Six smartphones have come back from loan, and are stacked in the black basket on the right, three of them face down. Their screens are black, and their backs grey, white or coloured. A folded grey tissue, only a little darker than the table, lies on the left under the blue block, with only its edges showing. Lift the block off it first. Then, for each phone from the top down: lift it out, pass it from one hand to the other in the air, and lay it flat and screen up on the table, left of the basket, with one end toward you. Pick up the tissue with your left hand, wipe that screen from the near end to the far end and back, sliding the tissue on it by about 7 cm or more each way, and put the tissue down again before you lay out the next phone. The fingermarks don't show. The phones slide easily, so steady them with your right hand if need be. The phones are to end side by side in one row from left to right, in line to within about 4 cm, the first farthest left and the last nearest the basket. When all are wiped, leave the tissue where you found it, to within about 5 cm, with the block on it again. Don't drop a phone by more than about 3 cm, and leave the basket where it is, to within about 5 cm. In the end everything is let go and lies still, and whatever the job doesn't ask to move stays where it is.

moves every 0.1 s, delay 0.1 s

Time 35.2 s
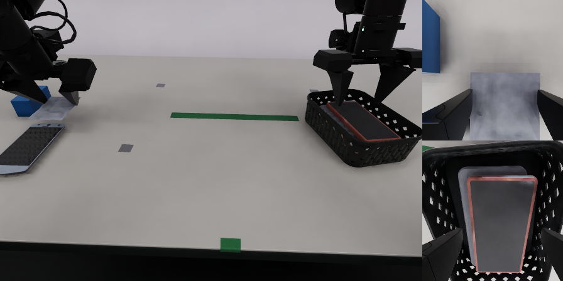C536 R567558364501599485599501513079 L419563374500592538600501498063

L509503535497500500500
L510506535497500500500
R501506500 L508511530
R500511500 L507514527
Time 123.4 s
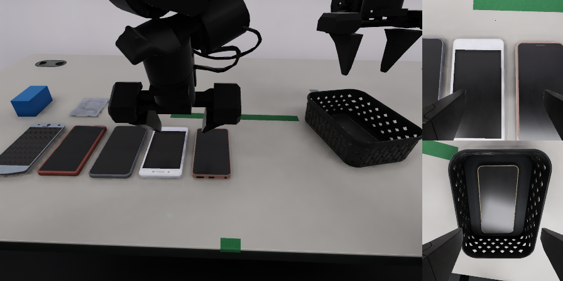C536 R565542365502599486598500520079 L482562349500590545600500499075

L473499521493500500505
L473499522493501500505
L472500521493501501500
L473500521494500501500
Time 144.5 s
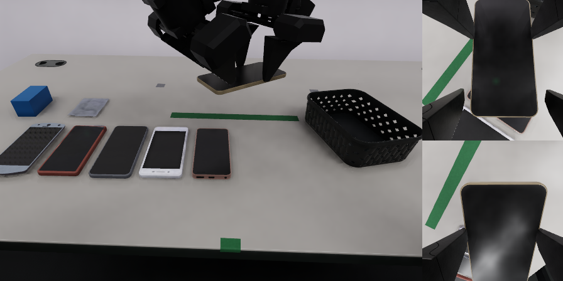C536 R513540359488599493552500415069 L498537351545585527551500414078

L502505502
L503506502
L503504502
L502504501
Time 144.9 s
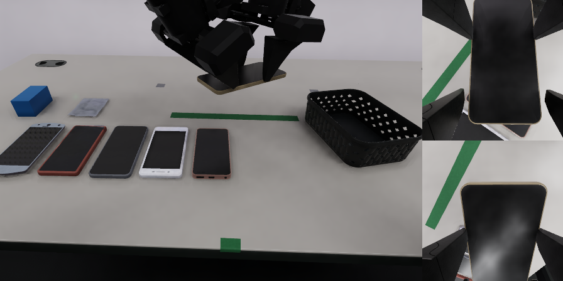C536 R513540359488599493552500415069 L499540351545585527551500414078

L502503501
L501502501501499499480
L501500501501499499480
L500500500500500500486
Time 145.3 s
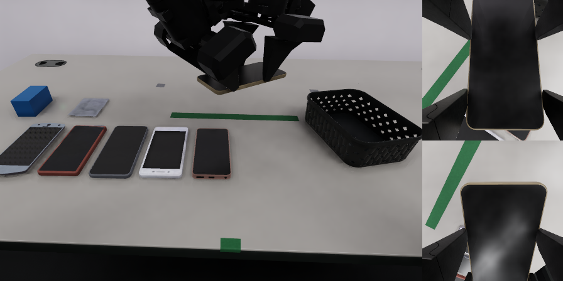C536 R513540359488599493552500415069 L500541352546585528552500414071

L500499500500500500489
L500500500500500500489
L501500500500500500489
hold
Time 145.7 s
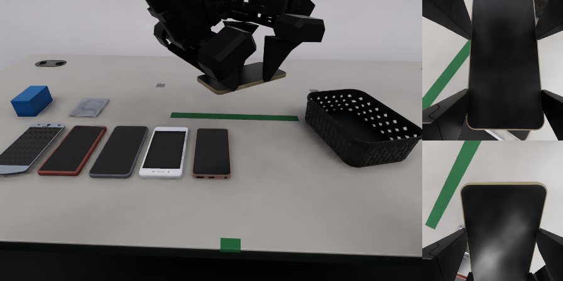C536 R513540359488599493552500415069 L500541352545585528552500414070

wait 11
R500500500500500500514
R500500500500500500511
R500500500500500500509
hold
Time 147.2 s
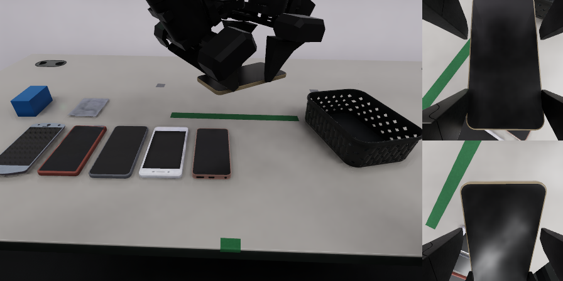C536 R513540359488599493552500415078 L500541352545585528552500414070

R502493501
R503487502
R512480504500496499500 L500506497500497500490
R519477504500491499500 L499512494500494500490
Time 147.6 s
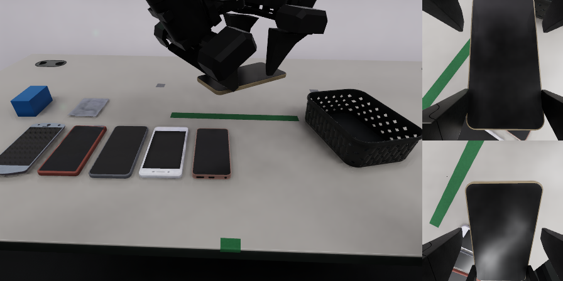C536 R513537360488599493552500415079 L500541351545585528552500415070

R526483504500485499500 L503517490500487500490
R529492504500481499500 L508517490500482499490
R530499504500480499500 L511516490500479499490
R529500502500480499500 L512514491500480500490
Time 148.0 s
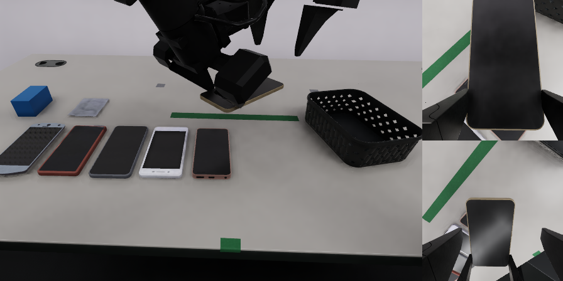C536 R523531361490599490569500427079 L502547348539584536567500426070

R529502502500480499500 L513514491499479500490
R529503503500480499500 L513513491499479500490
R528504503500480500500 L513512491500480500490
R528503503500480500500 L513513491500480500490
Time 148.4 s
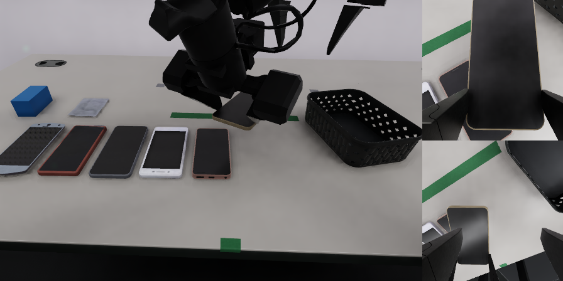C536 R535532362493599487586500449079 L507553344527585546585500448070

R529503502500480499500 L513513491500479500490
R529504503501480499500 L513514490499479500490
R529504503500480499500 L513515491500480499490
R529504503500480499500 L512518491500480500490
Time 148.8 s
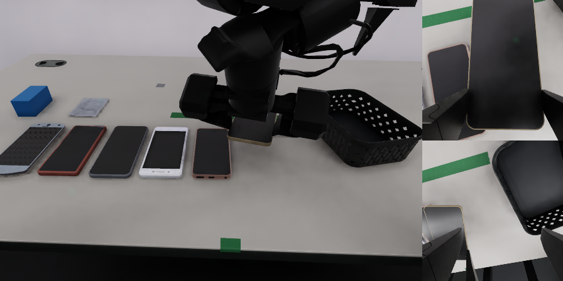C536 R546533363496599486597500475079 L513558340513585552597501474070

R528504502500480499500 L511523492500482500490
R528504502500480499500 L510526493499485500490
R527503503500481499500 L505525497500492500490
R526503503500481500500 L502521499
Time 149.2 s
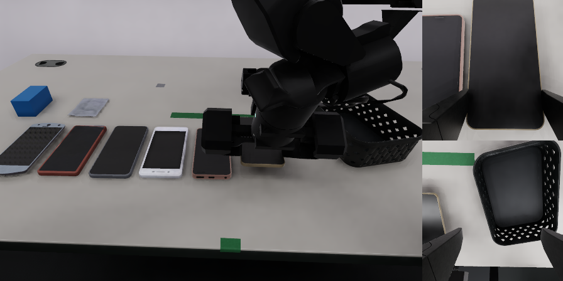C536 R558534364500599485600500502079 L517567336502585553600500496070

R520503502500486500500 L499515500
R514502501500491499500 L499510500
R507500501500496499500 L499505500500500500514
R502500500 L500502501500500500509
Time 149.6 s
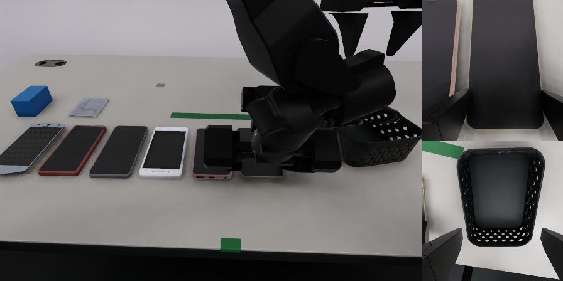C536 R565535365503599486598500519079 L517573336501584554600500498070

L499501500500500501507
hold
L499494499
L499486500
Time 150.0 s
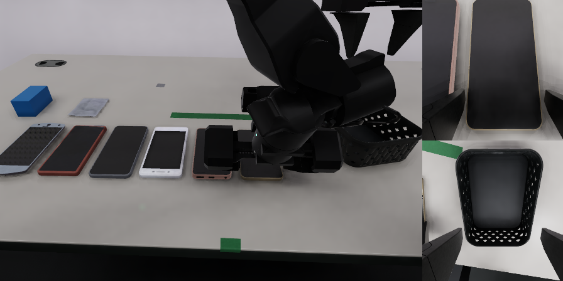C536 R565535365503599486598500520079 L517572336501584554600501497077

L490481504498500500500
L482479510496500500500
L474485516495500501500
L471491517495500501500
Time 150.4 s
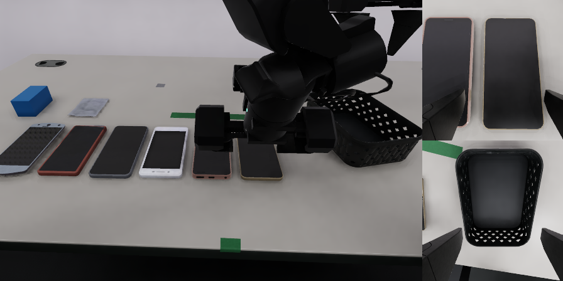C536 R565535365503599486598500520079 L512565339501586551600500498077

L469496517495500500500
L469497518495500500500
L469498519495500501500
L470498518494500501500
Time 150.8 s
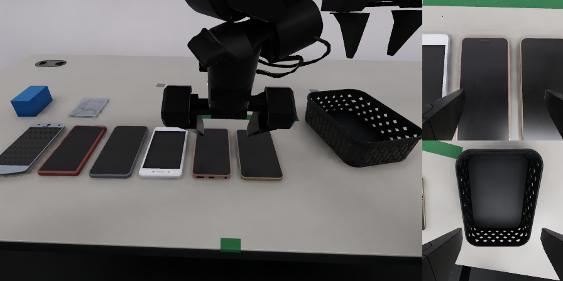C536 R565535365503599486598500520079 L500563347501589545600500498077

L470499518494501500500
L469500518495501500500
L469501518495500501500
L470500518495500501500
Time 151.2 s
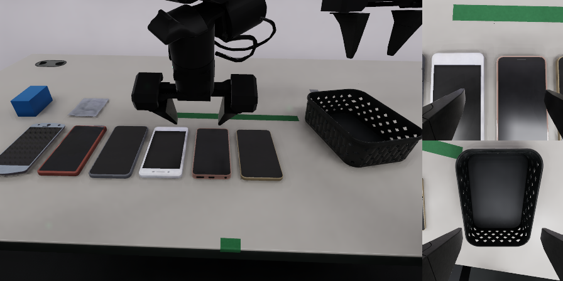C536 R565535365503599486598500520079 L488562354501592538600500498077

L470500518494500500500
L469501518494500500500
L469500519495500500500
L469500518495500501500
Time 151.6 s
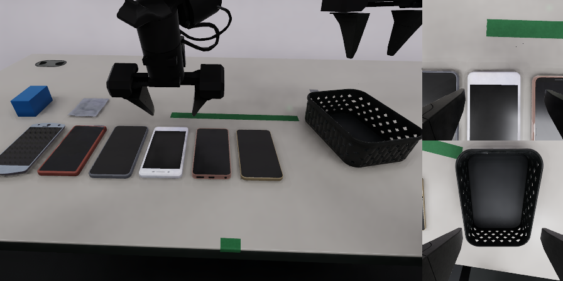C536 R565535365503599486598500520079 L476562362500595531600500498077

L469500518494500501500
L470501518494500500500
L470501518494501500500
L470501519495501500500
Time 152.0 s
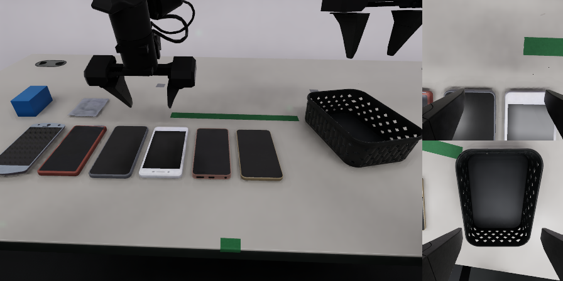C536 R565535365503599486598500520079 L464562369500597524600500498077

L470501519495500500500
L469501518495500500500
L469501518494500501500
L470502518494500501500
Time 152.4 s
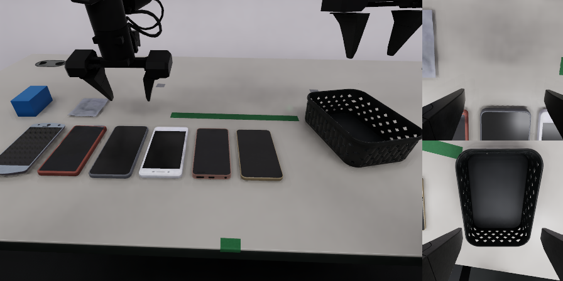C536 R565535365503599486598500520079 L452562377500599517600500498077

L470503518494500500500
L470503518495500500500
L470503519495501500500
L472504517495501500500
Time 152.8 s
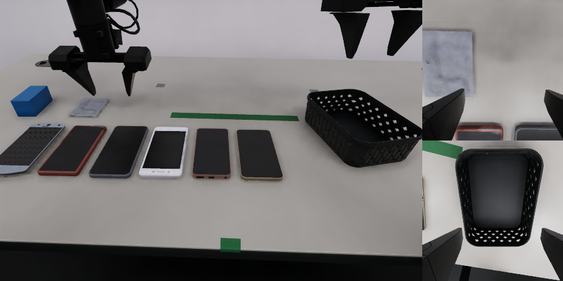C536 R565535365503599486598500520079 L439563384500600510600500498077

L482502511497500500500
L485503509497500500500
L486504508496500500500
L484503509497500500500
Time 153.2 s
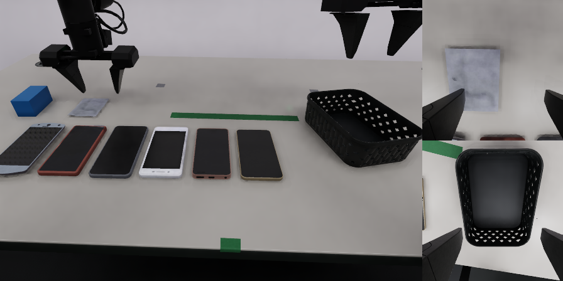C536 R565535365503599486598500520079 L432564389500600505600500498077

L488503507
L492505505498500500500
L493505504
L494504503
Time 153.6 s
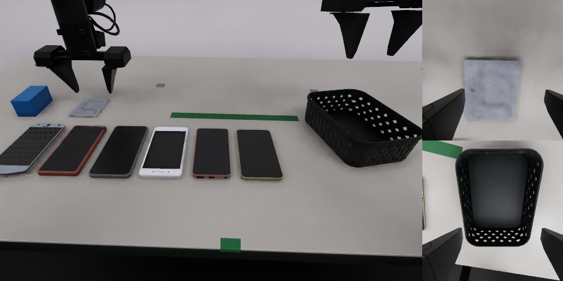C536 R565535365503599486598500520079 L427566392500600502600500498077

L496504503
L496504503499500500500
L496504502
L496504502
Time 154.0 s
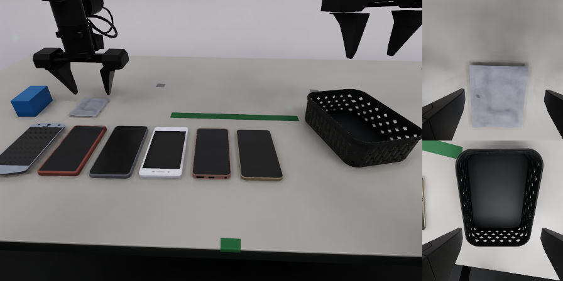C536 R565535365503599486598500520079 L425567393500600501600500498077

L497503501499501500500
L499502500
hold
hold
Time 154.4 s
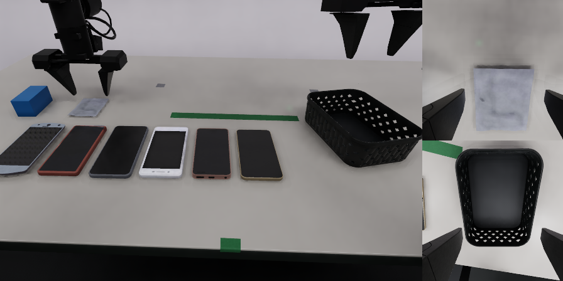C536 R565535365503599486598500520079 L424568394500600500600500497077

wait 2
L500505500
L500510499
L500512499
L500512500
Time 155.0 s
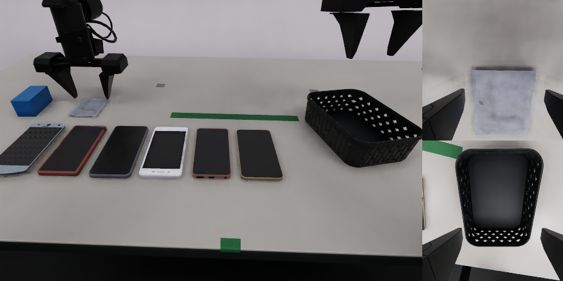C536 R565535365503599486598500520079 L424570394500600500600500497077

L500509500
L500506499
L499503499
hold
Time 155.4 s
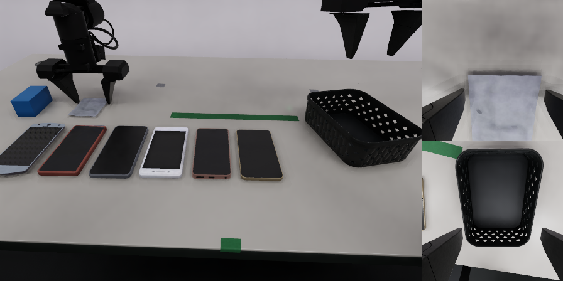C536 R565535365503599486598500520079 L424574393500600500600500497077

L500500500499500500481
L500501499499500500481
L500500500500500500487
hold
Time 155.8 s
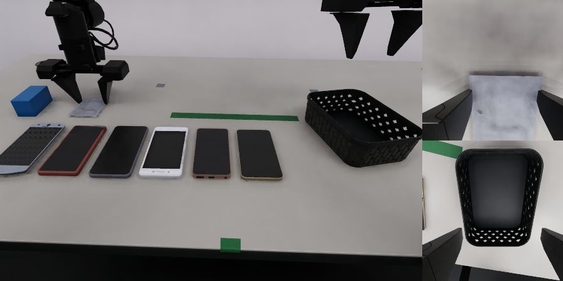C536 R565535365503599486598500520079 L424574393500600500600500497063

L499493500
L500485500
L509480495500500500506
L519478491
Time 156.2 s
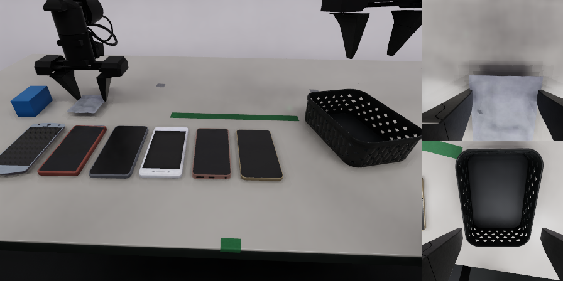C536 R565535365503599486598500520079 L424570393500600499600500497063

L528485486
L531490485
L532494484501500500500
L531495484
